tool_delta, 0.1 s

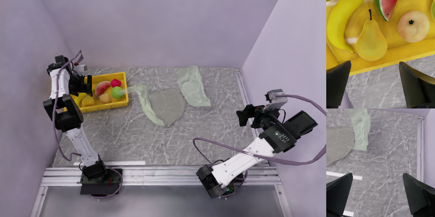R 355 608 366, -16 31 94, 98 -2 18, 84. L -444 823 602, 10 93 34, 100 -8 -5, 82. Camera 952, 1 85 52, 100 -1 0

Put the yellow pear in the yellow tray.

R500500500500500500501 L485537430500501500501
